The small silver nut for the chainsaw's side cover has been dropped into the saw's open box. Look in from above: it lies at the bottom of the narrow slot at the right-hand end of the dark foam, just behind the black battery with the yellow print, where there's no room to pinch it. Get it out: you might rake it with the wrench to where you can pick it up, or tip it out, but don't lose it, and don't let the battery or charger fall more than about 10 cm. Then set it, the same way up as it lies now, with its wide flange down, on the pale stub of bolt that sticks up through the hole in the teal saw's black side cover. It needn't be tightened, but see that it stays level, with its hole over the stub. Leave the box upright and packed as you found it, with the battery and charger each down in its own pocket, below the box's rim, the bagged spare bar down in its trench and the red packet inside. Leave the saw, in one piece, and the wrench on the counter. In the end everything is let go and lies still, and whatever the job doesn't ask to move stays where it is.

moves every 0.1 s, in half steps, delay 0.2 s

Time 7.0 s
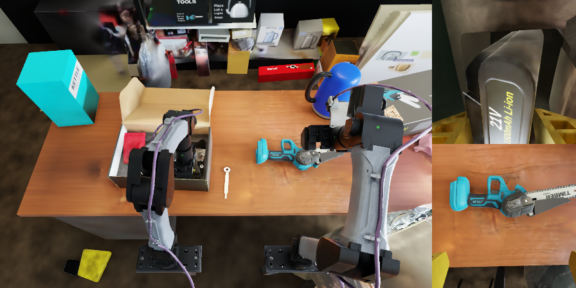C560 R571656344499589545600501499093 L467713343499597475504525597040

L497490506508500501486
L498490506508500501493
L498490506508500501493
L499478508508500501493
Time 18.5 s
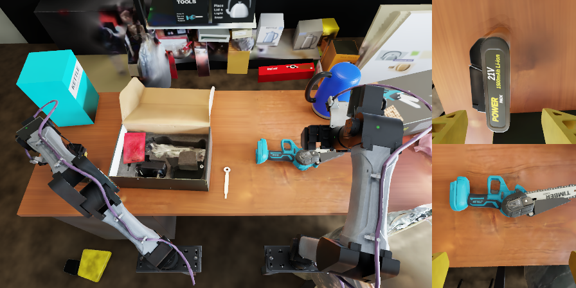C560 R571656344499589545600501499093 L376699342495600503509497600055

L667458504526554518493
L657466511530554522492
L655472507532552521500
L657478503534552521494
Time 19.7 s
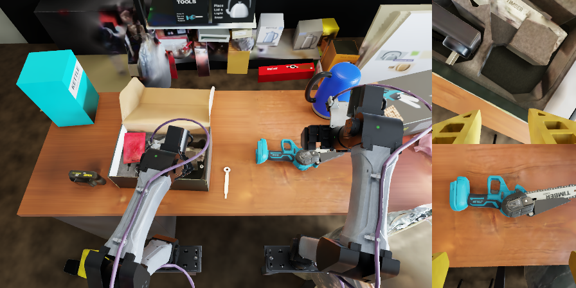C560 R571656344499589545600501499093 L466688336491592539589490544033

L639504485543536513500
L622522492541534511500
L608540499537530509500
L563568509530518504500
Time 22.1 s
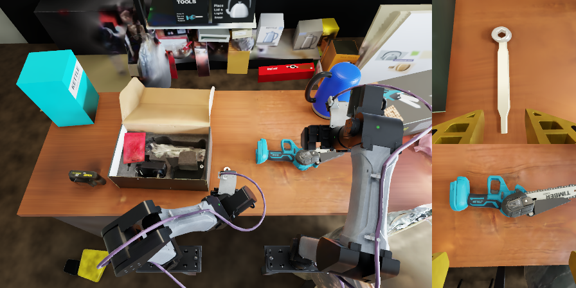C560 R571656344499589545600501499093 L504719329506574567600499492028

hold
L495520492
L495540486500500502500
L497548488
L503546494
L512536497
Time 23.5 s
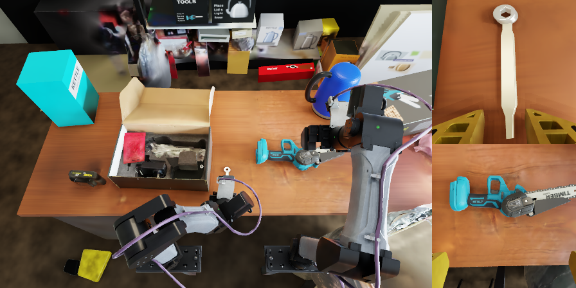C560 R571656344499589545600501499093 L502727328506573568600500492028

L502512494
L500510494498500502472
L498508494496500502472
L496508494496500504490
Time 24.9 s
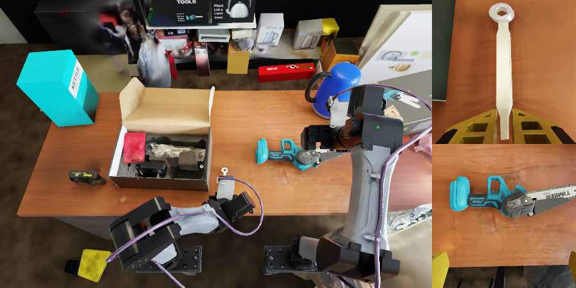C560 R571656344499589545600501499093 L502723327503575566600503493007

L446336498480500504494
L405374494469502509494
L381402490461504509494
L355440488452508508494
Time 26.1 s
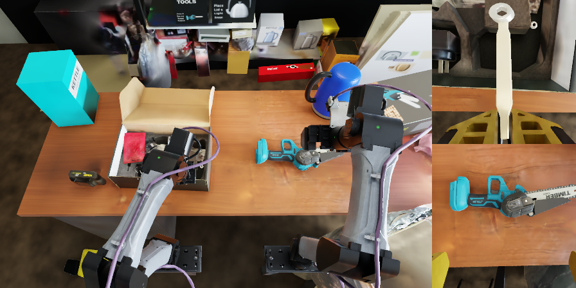C560 R571656344499589545600501499093 L467688331497595531600503500006

L509472509509506493494
L507476507507504493494
L502482506506502496494
L500490502
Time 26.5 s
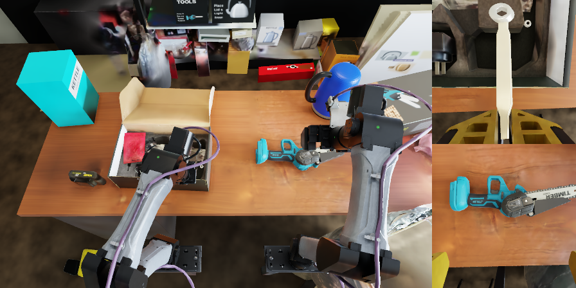C560 R571656344499589545600501499093 L468687331500595531600501496006

L500494500
L500496498
L500496498
hold
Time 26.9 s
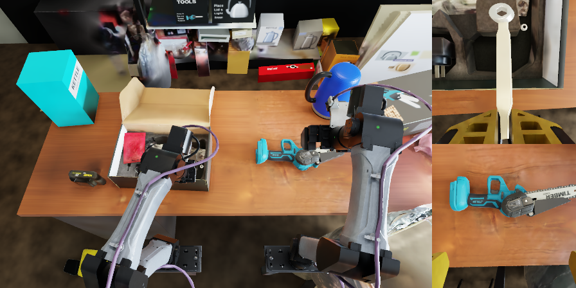C560 R571656344499589545600501499093 L469685331502595532600500495006

hold
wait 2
L498502496488500501509
L493504491474500502500
L493506489464500501500
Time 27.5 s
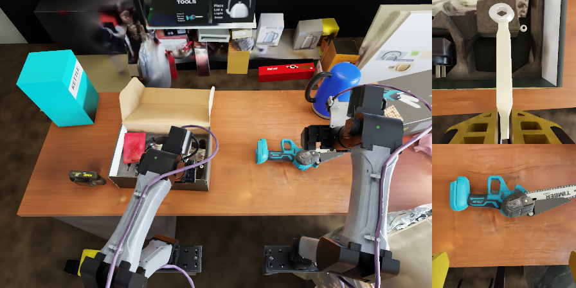C560 R571656344499589545600501499093 L469685331502595533600500495006

L491516485456500502500
L492518477452502502500
L492516473450502502500
L494514470448502502500
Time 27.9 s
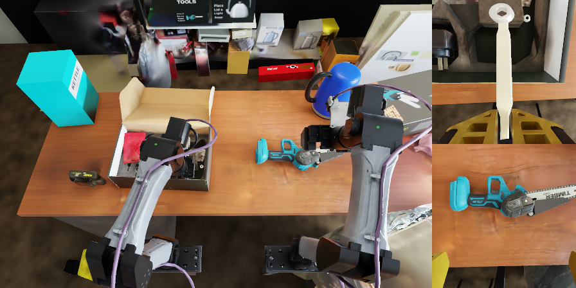C560 R571656344499589545600501499093 L467684332501598520600500497007

L491516467446502502500
L494528478450502502500
L497540490456502502500
L498548502462502501500
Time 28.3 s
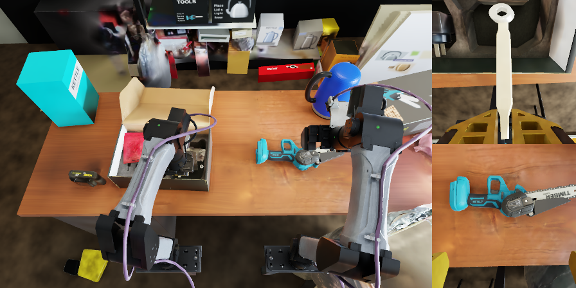C560 R571656344499589545600501499093 L466685331500600500600500497007

L501550510466502499500
L499548512476502500500
L501548512482502499500
L501542510488502499500
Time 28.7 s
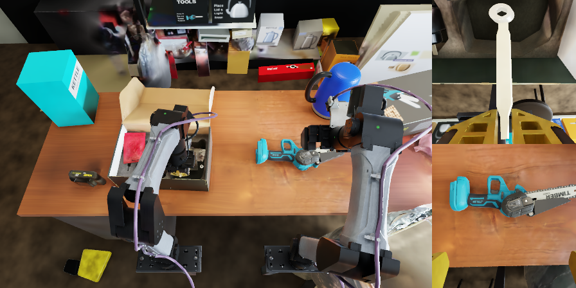C560 R571656344499589545600501499093 L466692333499599485600500497007

L501540510490502499500
L500534504490500499500
L500530500490500499500
L500522502490500499500
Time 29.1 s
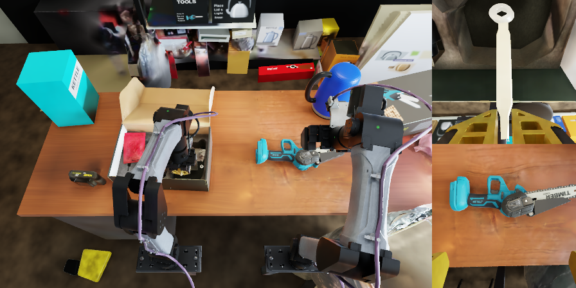C560 R571656344499589545600501499093 L466695336499599483600500496007

L498520506490500499500
L501512512494500498500
L501502516
L502492524502502500500
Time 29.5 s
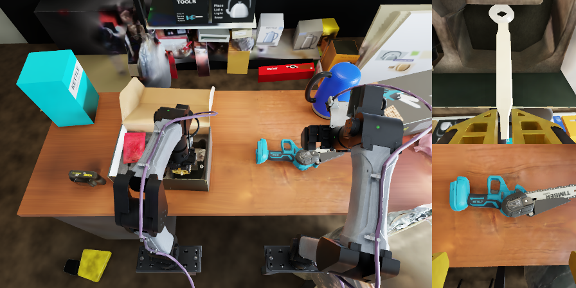C560 R571656344499589545600501499093 L466696337499598483600500496007

L500488530504502500500
L501488532506502500500
L499488536506500500500
L497494536504500502500
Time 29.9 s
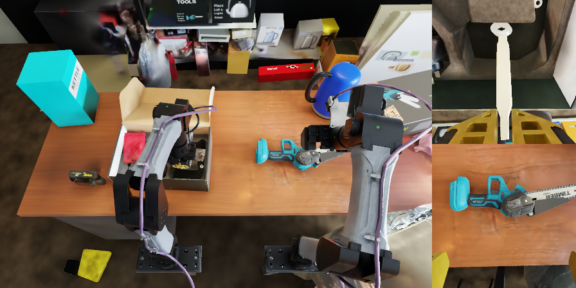C560 R571656344499589545600501499093 L467692341500599488600499496007

L497500534504500502500
L496508526
L496510524500502502500
L496512526500502502500
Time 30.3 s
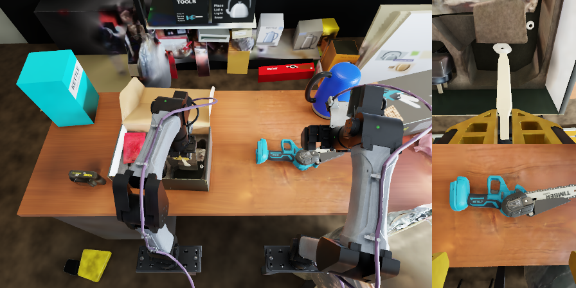C560 R571656344499589545600501499093 L468688347501600495600498496007

L496514526502502504500
L496514524
L494516527502500504500
L494514529502500504500
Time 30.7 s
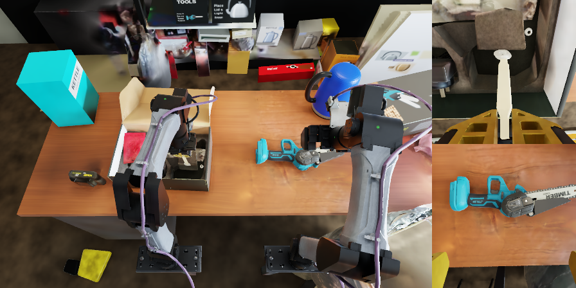C560 R571656344499589545600501499093 L468687349502600497600498496007

L494516527
L494518523
L493518519
L493520517
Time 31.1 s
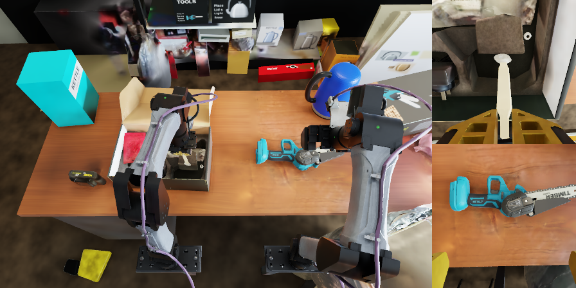C560 R571656344499589545600501499093 L468687350502600499600498496007

L493520517
L493520517
L493516513
L495508508
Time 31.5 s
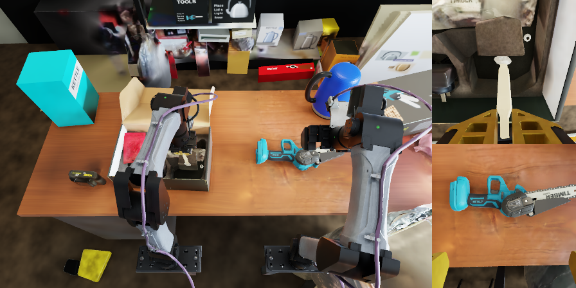C560 R571656344499589545600501499093 L468688351502600499600498496007

L496502504
hold
hold
hold
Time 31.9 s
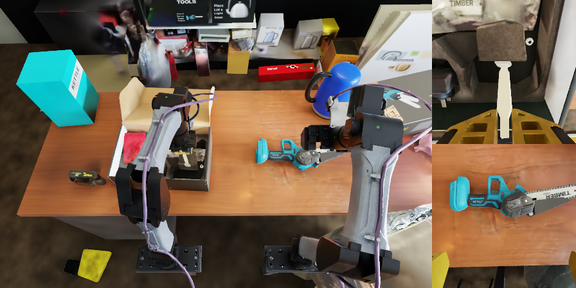C560 R571656344499589545600501499093 L468689352501600498600499496007

hold
hold
hold
L513474485502500500490
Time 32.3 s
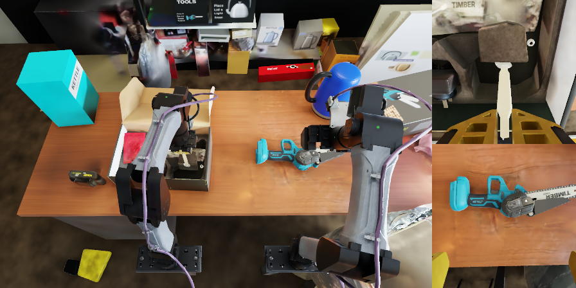C560 R571656344499589545600501499093 L467689352501600499600499496007

L526446470506502500493
L560436475512506497494
L593432480518512495494
L579448508517508493494
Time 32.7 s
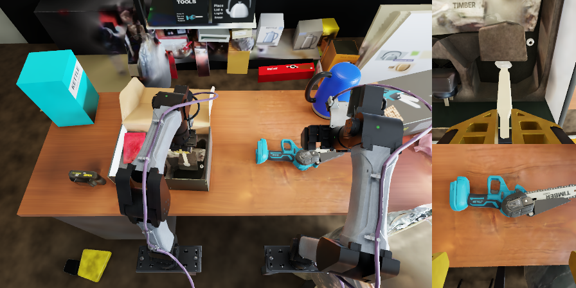C560 R571656344499589545600501499093 L469687352500600500600500495006

L547464536513500493494
L514498547500494498494
L506536548486492501494
L500568522478492504494
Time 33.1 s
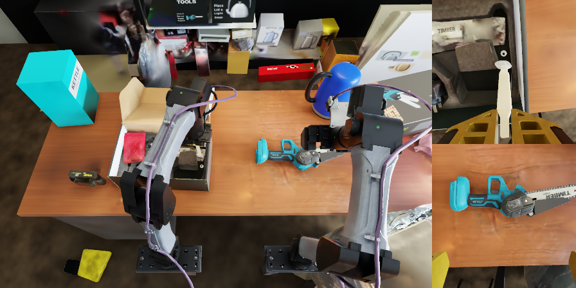C560 R571656344499589545600501499093 L480679357503599511599499487006

L496574500480490504494
L495564486490492501494
L495566484494492498494
L497548488496494498494
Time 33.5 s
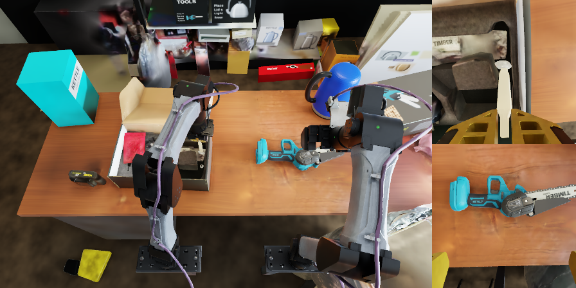C560 R571656344499589545600501499093 L481688363501600504599500489006

L500518494502494498494
L502500496504494498494
L499500490500494498494
L499500484498494498494
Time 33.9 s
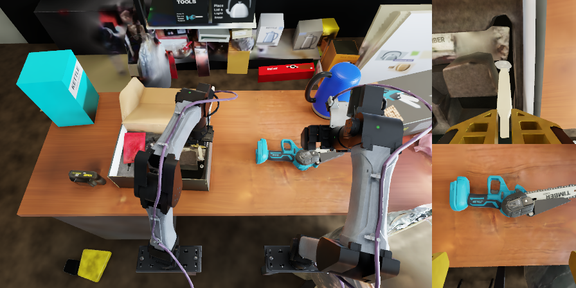C560 R571656344499589545600501499093 L480695362500600502599500489006

L499500484498494498494
L499498484
L499492490
L500488494
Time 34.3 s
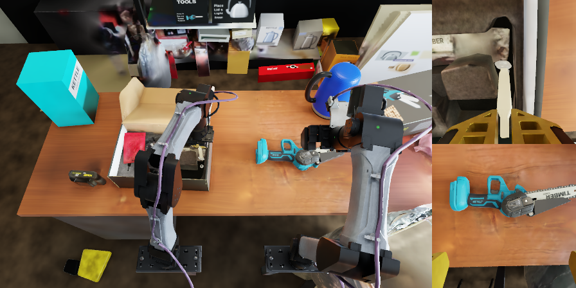C560 R571656344499589545600501499093 L480697362500600501600500490006

L500488498
L500494498
hold
L500504498
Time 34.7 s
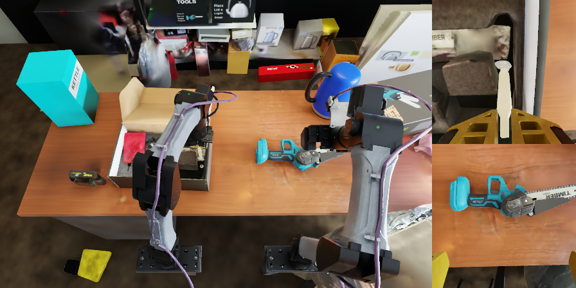C560 R571656344499589545600501499093 L480695361500600503600500492006

hold
hold
hold
hold
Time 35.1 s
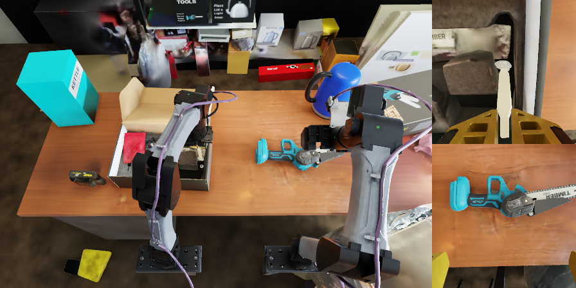C560 R571656344499589545600501499093 L480695361500600502600500492006

L504506498498500500494
L506512496496500498494
L506512496
L506516498
L508518499
L508520501
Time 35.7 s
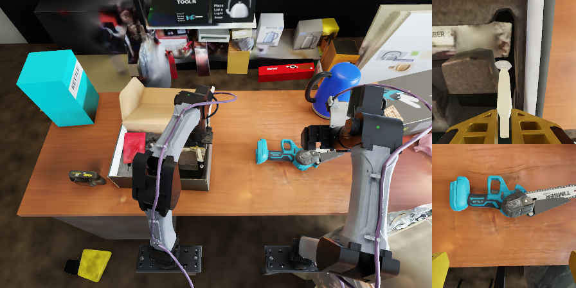C560 R571656344499589545600501499093 L480696360500600501600500492006

L508520501
L508518503
L508518503
L508518503
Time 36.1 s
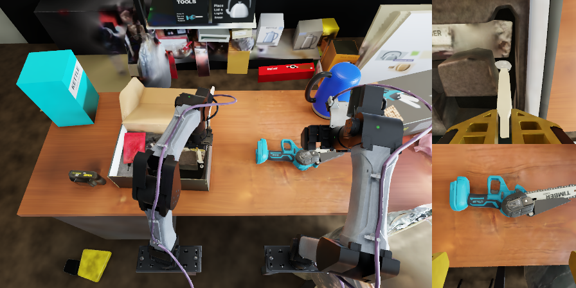C560 R571656344499589545600501499093 L479699360500600500600500492006

L508520503
L500500500500500500494
hold
hold
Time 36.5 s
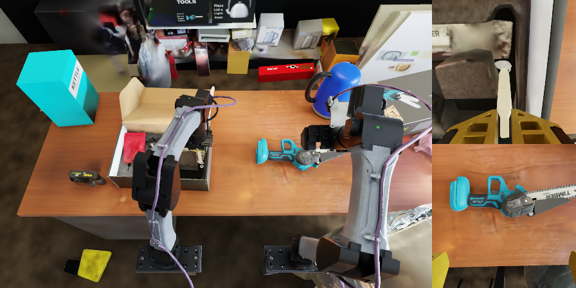C560 R571656344499589545600501499093 L479700360500600501600500492006

hold
hold
L502498502
L502498502
L500498502
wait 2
L506498503
L512500503498500498494
L512502499
L509508493
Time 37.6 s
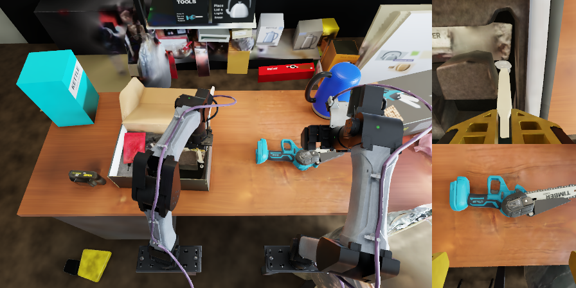C560 R571656344499589545600501499093 L480699361500600502600500492006

L509512487494500498494
L509512483494500500494
L508512475494502500494
L506512469494506500494
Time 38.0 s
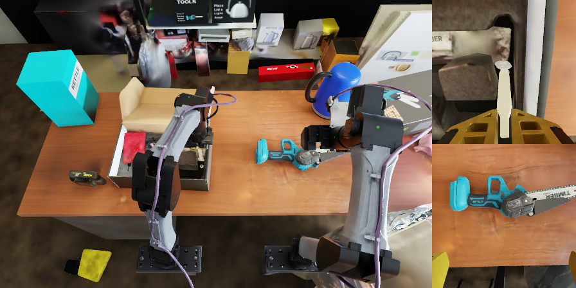C560 R571656344499589545600501499093 L480698361501600504600499493006

L505514457494510500494
L506506453496514498494
L508500451498526498494
L508500451500536498494
